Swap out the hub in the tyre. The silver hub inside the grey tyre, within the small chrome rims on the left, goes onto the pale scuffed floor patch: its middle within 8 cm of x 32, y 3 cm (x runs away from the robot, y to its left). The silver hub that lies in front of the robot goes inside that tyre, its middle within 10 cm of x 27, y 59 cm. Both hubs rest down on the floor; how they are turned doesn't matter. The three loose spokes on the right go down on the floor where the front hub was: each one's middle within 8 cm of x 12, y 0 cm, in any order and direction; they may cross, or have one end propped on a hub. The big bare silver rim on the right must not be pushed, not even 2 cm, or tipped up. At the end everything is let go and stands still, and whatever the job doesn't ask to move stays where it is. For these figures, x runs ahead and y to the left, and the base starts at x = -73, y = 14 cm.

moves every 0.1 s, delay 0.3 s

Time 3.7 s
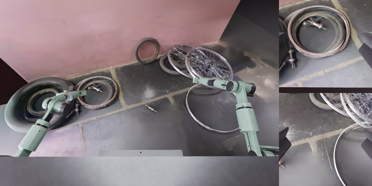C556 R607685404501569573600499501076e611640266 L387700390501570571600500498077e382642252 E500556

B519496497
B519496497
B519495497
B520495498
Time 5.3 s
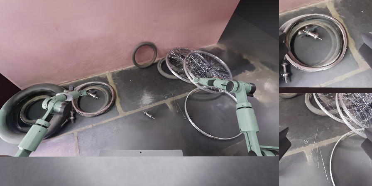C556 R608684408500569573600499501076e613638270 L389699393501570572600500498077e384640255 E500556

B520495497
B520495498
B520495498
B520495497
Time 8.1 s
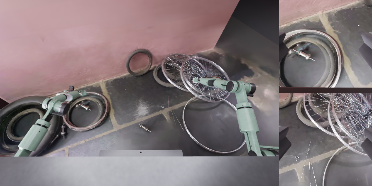C556 R611686409500569573600499502076e617641270 L391701391500570572600500500077e388642253 E500556

B520496498
B520495498
B520495497
B520495497
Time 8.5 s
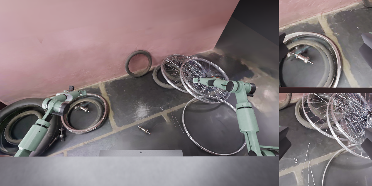C555 R606682406500569573600499501076e611636267 L387696391501570572600500498077e382638252 E500556

B519495497
B519496498
B519496498
B520496498
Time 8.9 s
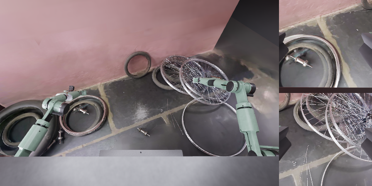C556 R609687403501569573600499501076e613642265 L390702389501570572600500498077e384643251 E500556

B520496498
B520495498
B520495497
B520495497
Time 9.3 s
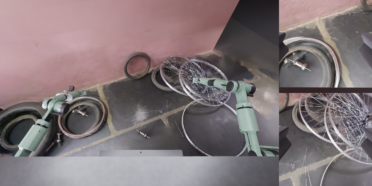C556 R605685406500569573600499501076e610639268 L386699391501570572600500498077e381641253 E500556

B520495497
B520496497
B520496498
B520496498
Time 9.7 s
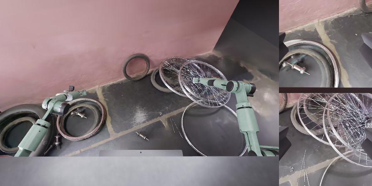C555 R609683409501569573600499500076e613638270 L389698396501570571600500498077e384640257 E500556

B520495498
B519495498
B519495498
B519495498
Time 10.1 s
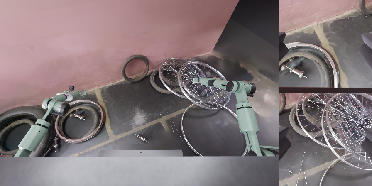C555 R607683405500569573600499502076e613637267 L388698389500570572600500499077e384639251 E500556

B520496497
B520496497
B520496498
B520496498
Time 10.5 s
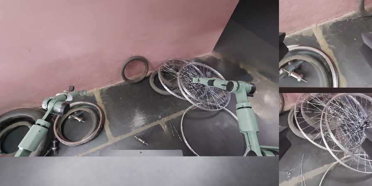C556 R603685410501569573600499501076e607639272 L383700396501570572600500498077e378641257 E500556

B520495498
B520495498
B520495497
B520495497
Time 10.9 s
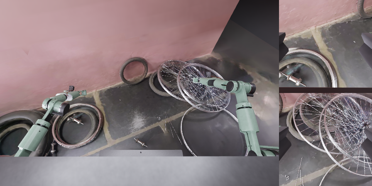C556 R604687404500569573600499501076e610641266 L385702389501570572600500499077e381643251 E500556

B520496497
B520496498
B520496498
B519496498
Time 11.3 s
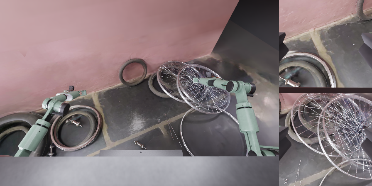C556 R607686409500569573600499501076e612641271 L388701393501570572600500499077e383643255 E500556

B519495498
B519495498
B520495497
B515496498
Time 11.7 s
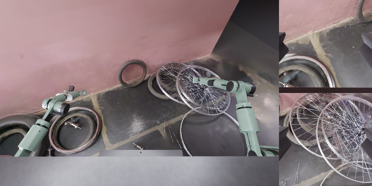C555 R609682410500569573600499501076e614636272 L390697395501570572600500498077e385638257 E500556

B510498499
B506499499
hold
hold
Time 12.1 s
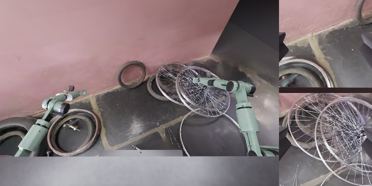C556 R605686406500569573600499502076e611640268 L386701390500570572600500499077e382642252 E500556

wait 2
L503498502e499500502
L510494508501501497500e494499507
L521488516502503494500e489497514
L532482522502504493500e484495522
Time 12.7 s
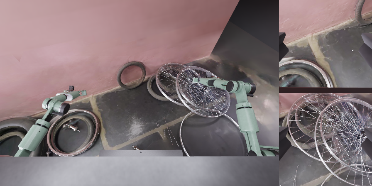C556 R607688408500569573600499501076e612643270 L388703392501570571600500499077e382644255 E500556

L540479525501505491500e479492529
L546478524500507489500e475489535
L549478520498507489500e472485538
L549482515495507489500e469480542
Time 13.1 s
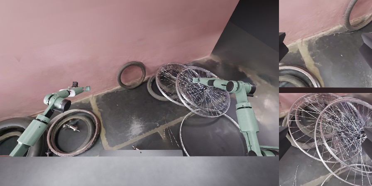C556 R607688408500569573600499501076e612643270 L398697399510568573599491494077e377642261 E500556

L544488508493506490500e467476544
L536495500490504491500e466471544
L524503492486503493500e466466543
L509511486484500495500e466461541
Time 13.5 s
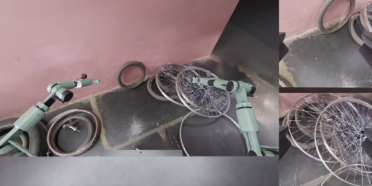C556 R607688408500569573600499501076e612643270 L419690406528568567596474486077e366636277 E500556

L491517481482496497500e466457538
L473523477480493500500e467454534
L455524476479488501500e469452530
L440523474479484503500e470451525
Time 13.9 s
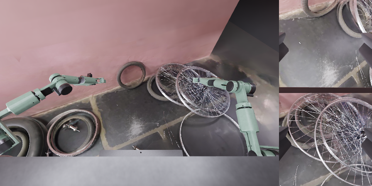C556 R607688408500569573600499501076e612643270 L428693401537578551592461493077e352621294 E500556

L427520473479480505500e473451520
L418516472480476506500e474452515
L413510472483474506500e475453509
L413505471485473506500e477456504
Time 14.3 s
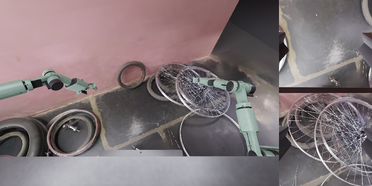C556 R607688408500569573600499501076e612643270 L408704389527591530591465524077e339602306 E500556

L416501471487472506500e480460501
L422497471489473505500e482465498
L431494473491475505500e485469496
L441493476493478504500e488474496
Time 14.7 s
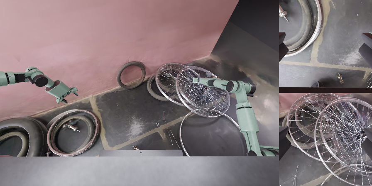C556 R607688408500569573600499501076e612643270 L372708376511599513575483564077e329583309 E500556

L454493480495482503500e490480496
L467494485496486502500e493486496
L481496492498493501500e496492498
L493498497e498497499
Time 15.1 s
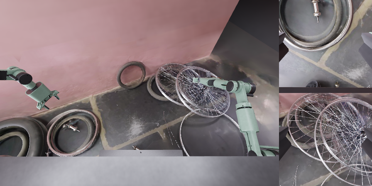C556 R607688408500569573600499501076e612643270 L345707365502600503549497587077e323572308 E500556

hold
hold
hold
hold
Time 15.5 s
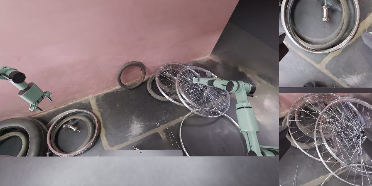C556 R607688408500569573600499501076e612643270 L338705362500600500540500592077e321568307 E500556

R495496502500499501500e501500502
R479486507501498504500e504498508
R459474511502496507500e508496516
R440463512501493509500e511494524
R426457508500490510500e514491531
R418455498498489510500e518487536
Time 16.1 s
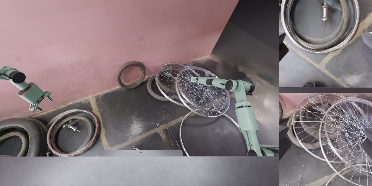C556 R600685409496568573600503503076e613642272 L338705362500600500540500592077e321568307 E500556

R417460484495488510500e521484539
R421469470492487507500e522480541
R434482456488488503500e524476543
R452494445486489499500e525472542
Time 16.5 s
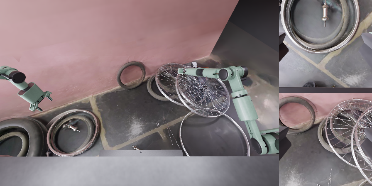C556 R568668409475567570597519516076e619638284 L338705362500600500540500592077e321568307 E500556

R474506438484492495500e527469539
R496516436483495491500e526467537
R517522439483497487500e525466533
R534523443484500484500e523466529
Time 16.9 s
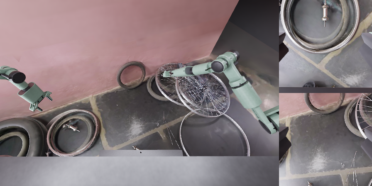C556 R543662389463578551593528526076e629628301 L338705362500600500540500592077e321568307 E500556

R545521450486503484500e521468524
R549516458489504485500e520471518
R547512467491504486500e516476514
R538507477493504489500e511482510
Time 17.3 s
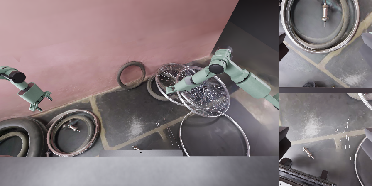C556 R551672363478593529596516521076e639614314 L338705362500600500540500592077e321568307 E500556

R523503488496502494500e506489506
R508500496e502496502
hold
hold
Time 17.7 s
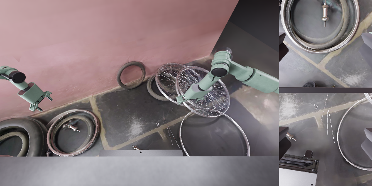C556 R568676350496598517599501515076e645606319 L338705362500600500540500592077e321568307 E500556

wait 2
R500507500e499508500 L500507500e501507501
R500514500e499515500 L500514500e501514501
R500517499e499518503 L500517499e500518501
R500519500e499520503 L500519500e499520501
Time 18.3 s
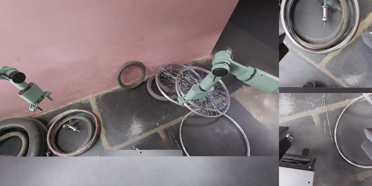C556 R570677350497599517599500515076e646605319 L338705363500600501540499592077e321569307 E500556

R500519501e499519502 L500519501e500519501
R500518500e499520503 L500518500e499518501
R500518500e499521503 L500518500e499519501
R500518500e499520502 L500518501e499519500
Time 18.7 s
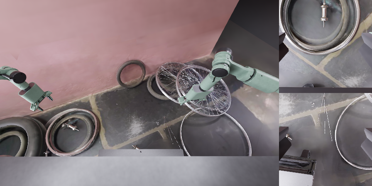C556 R572676347497599517599500515076e648604316 L340704359500600501540499592077e324568303 E500556

R500517500e500519504 L500518500e499518501
R500519500e500521504 L500519499e499519501
R500518500e499520503 L500518500e499519500
R500517500e499520504 L499518500e499518501
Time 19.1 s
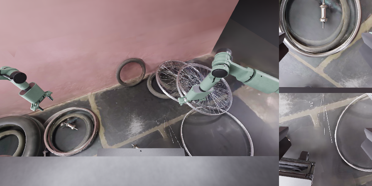C556 R571676348498599517599500514076e647603316 L340705363500600500541500591077e323567308 E500556

R500519500e499522505 L499519500e499519501
R500519500e499521503 L500518500e499519501
R500519500e499520502 L500518500e500519500
R500517500e499519503 L500518499e499518501
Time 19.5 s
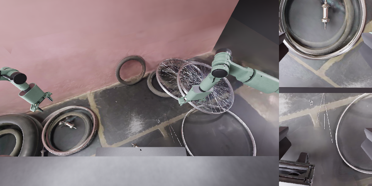C556 R574673354497599517599500515076e650601323 L342702367500600500540500592077e326565312 E500556

R500518501e499521504 L499519501e499519501
R500519500e499520502 L500518501e500519501
R501518500e500520504 L501517501e499518501
R500519500e499521504 L500519500e499519501
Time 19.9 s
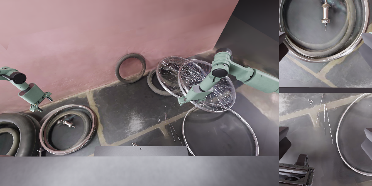C556 R569676346498599517599500515076e645604315 L337705359500600500540500592077e321568304 E500556

R500518500e499520503 L499519500e499519501
R500516501e499520505 L500517501e498517501
R500519501e499522505 L499519500e498519501
R500519500e499521504 L500518501e499519500
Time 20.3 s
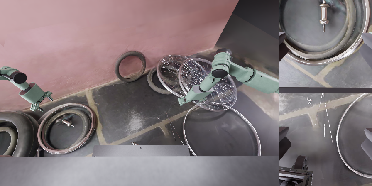C555 R573673351498599517599500515076e650601320 L342702364500600501540499592077e325565308 E500556

R500519500e499519502 L500518501e500519500
R500517500e499519504 L500518499e499518501
R500518500e499521504 L500519500e499519501
R500518500e499520502 L500518501e500518501
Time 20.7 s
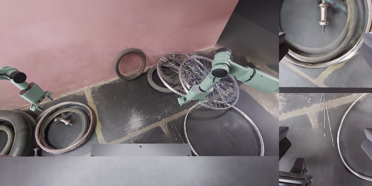C556 R572673350497599517599500515076e648601319 L340701363500600501540499592077e324565307 E500556

R500518500e499520504 L500517499e499517501
R500519500e499522504 L499518500e498519500
R500518500e499520503 L500518501e499519500
R500517499e499520504 L501518499e499518501
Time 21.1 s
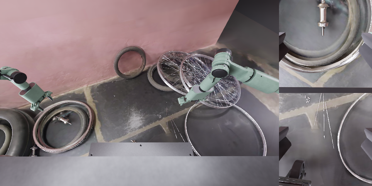C556 R572675347498599517599500513076e648603315 L340704362500600500541500591077e323567308 E500556

R500519501e499522505 L499519500e499519501
R500519501e499521503 L499518501e499519501
R500518500e499519502 L500518501e500519501
R500517499e499519503 L501518500e499518501
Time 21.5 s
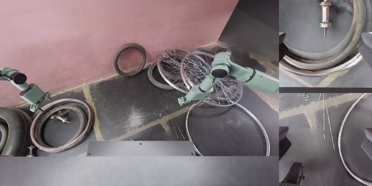C556 R573677348498599517599500514076e649605316 L342706363500600500541500591077e325569308 E500556

R500519500e499521504 L500519500e499520501
R500519501e499520502 L500518501e499519500
R500517500e499520504 L499518499e499518501
R500519500e499521504 L499519500e499519501
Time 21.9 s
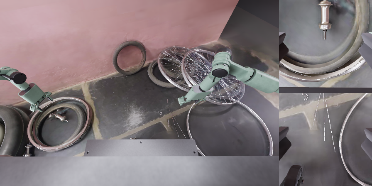C555 R570677353497599517599500515076e647605323 L339706366500600500540500592077e322569311 E500556

R500519501e499520503 L500518501e499519501
R500517500e499520504 L501518500e499518501
R500518500e499522505 L500519500e499519501
R500519500e499521503 L500518501e499519501
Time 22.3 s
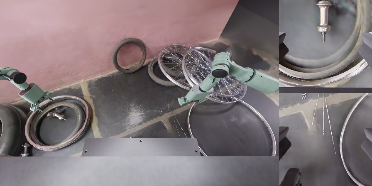C556 R574676347498599517599500514076e650604315 L342705360500600501540499592077e325568305 E500556

R500519500e499519502 L500518501e500519500
R500517500e499519504 L500518499e499518501
R500518500e499521504 L499519500e499519501
R500519500e499520502 L499518501e500519501
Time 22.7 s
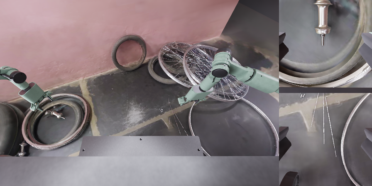C556 R572678346498599517599500515076e648605315 L340706359500600501540499592077e324569303 E500556

R500518500e499520504 L500517500e499518501
R500519500e499522504 L500519500e499519501
R500518500e499520503 L500518501e499519501
R500517500e499520505 L500517500e499518501
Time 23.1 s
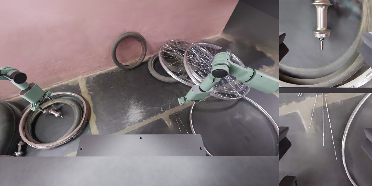C556 R571675351498599517599500515076e647603320 L339704363500600501540500592077e323567308 E500556

R500519500e499522505 L500519500e498519501
R500518500e499521503 L500518501e499519501
R500518500e499520502 L500518501e500519501
R500511500e499513504 L500512499e499512501
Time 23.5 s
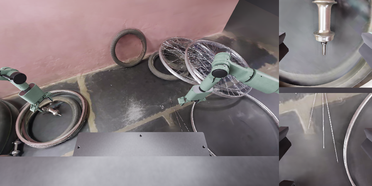C555 R571674350497599517599500515076e648601319 L339703362500600500540500592077e323565307 E500556

R500507501e499509504 L500507500e499507501
R500503500e499505504 L500503500e499503501
R500503500e499506504 L500503500e499504501
R500503500e499506505 L500503500e499504501
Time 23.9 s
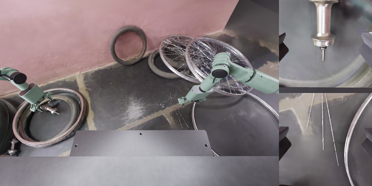C555 R572675348498599516599500515076e648602317 L340703361500600500540500592077e324566306 E500556

R500503500e499506505 L500503500e498504501
R500503500e499507506 L500503500e498504501
R500503500e499507506 L500504499e498503501
R500504500e499507504 L499504501e499504501
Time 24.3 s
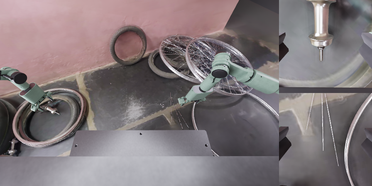C555 R572675348498599517599500514076e648603317 L341704362500600501540499592077e324567306 E500556

R500503500e499504502 L500502501e500503501
R500504500e499504503 L501503500e499503500
R500503500e499505503 L500503500e499504500
R500503500e499506503 L500503500e499503501
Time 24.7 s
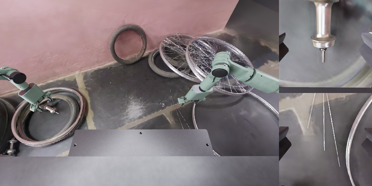C556 R565673346497599516599500515076e642601316 L334702360500600500540500591077e318565305 E500556

R500503500e499506504 L499504499e499503501
R500503500e499506505 L500503500e499503501
R500502500e499505505 Le498502501
Re499505506 Le498502501
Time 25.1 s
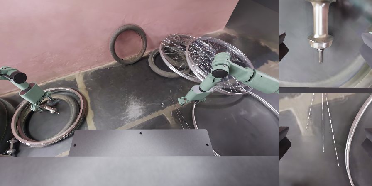C556 R566674346498599517599500514076e642602315 L334703360500600501540499592077e318566305 E500556

Re499504506 Le498501501
Re499503503 L499502501e499502501
Re499500501 Le500500500
L500498499
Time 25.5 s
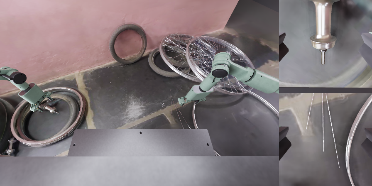C556 R569672347498599516599500514076e645599316 L338700361500600500541500591077e321563307 E500556

R500498500 L501498500
hold
hold
hold
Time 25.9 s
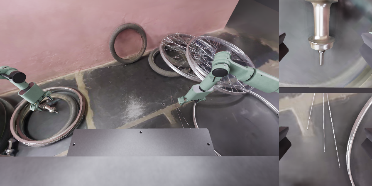C556 R569671347497599517599500514076e645599316 L338699362500600500541499591077e321562307 E500556

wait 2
L494505501500501500491
L489509502500502500491
L489514502500501500492
L493518501500501500500
L497519500
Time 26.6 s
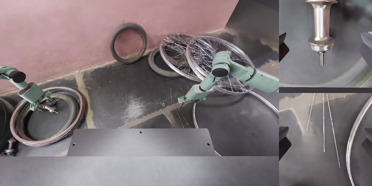C556 R569671347497599517599500514076e645599316 L336700363500600501542499591072e321563307 E500556

L500518500
L500517499
L501515499
L501509499499500500460
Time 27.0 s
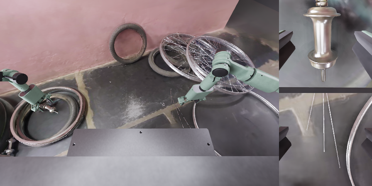C556 R569671347497599517599500514076e645599316 L333706364500600501543499590066e323567308 E500556

L501503500500500500460
L500501500500500500460
L500501500500500500460
L500501500500500500460
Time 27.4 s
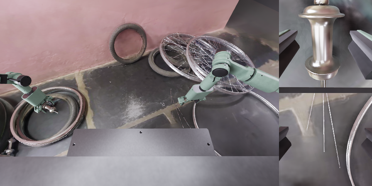C556 R569671347497599517599500514076e645599316 L333711363500600501543500590052e325571309 E500556

L500500500500500500460
L500491500
L500482500
L499465500
